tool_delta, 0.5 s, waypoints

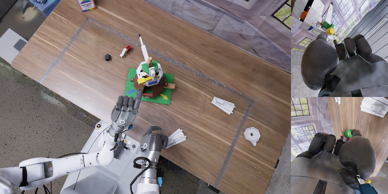R 66 814 24, 60 71 38, 17 35 -92, 24, tips -36 -149 236, -34 -180 237, -13 -152 139, 9 -147 136, 26 -157 126. L -25 707 190, 33 -1 94, 0 -100 -1, 26, tips -35 141 237, -35 175 237, -12 143 142, 9 141 144, 23 151 131. Camera 956, 0 97 23, 100 0 0

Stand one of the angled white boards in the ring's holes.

R457593544506536443503t500499500i500501500 L500500500500500500503t500501500i500499500m500500500
